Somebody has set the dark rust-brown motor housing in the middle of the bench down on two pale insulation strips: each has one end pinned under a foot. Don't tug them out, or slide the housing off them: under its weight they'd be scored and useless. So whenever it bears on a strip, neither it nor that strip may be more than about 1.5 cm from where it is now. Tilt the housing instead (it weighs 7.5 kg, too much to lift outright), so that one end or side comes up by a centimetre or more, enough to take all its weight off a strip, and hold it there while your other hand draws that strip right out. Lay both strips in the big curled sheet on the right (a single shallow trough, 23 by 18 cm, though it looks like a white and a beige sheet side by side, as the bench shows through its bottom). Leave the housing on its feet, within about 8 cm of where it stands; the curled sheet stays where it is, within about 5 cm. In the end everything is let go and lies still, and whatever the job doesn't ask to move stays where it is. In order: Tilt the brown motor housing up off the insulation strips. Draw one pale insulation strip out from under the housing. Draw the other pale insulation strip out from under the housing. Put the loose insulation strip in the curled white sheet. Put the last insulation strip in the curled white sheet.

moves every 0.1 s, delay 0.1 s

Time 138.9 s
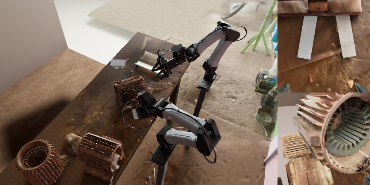C548 R519729491412538471536592514068 L504746434478580556593500537053

R495500498 L497504501
R491501496 L495509502500501500500
R480504492 L489518505500504500500
R470501488500501501500 L485527506499506499500
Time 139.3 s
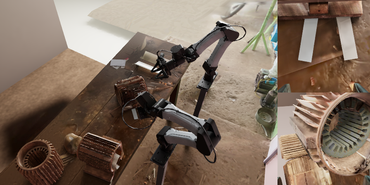C548 R518732491413540472537592514068 L503747435477578558593501536053

R462498486 L483536506498508498500
R459493486499501504500 L483538507499509498500
R461493489499501505500 L485533507499509499500
R465494490499500504500 L488530506499509498500
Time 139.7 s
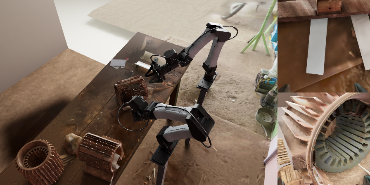C548 R508737487413541472539591515068 L496758438482579558595500530053

R473493492499500503500 L492520504500507499500
R478490493499500504500 L495515502500505499500
R485486495499500504500 L498508500501503499500
R489485496499500504500 L498504500
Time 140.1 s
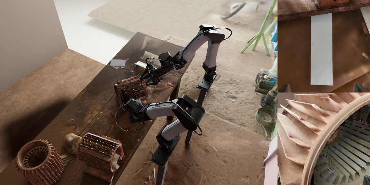C548 R502740485413541473539591515068 L493765439486580558597500523053

R491484497499500504500
R491485497499500504500
R491485498499500504460
R491485498499500504460 L498501499
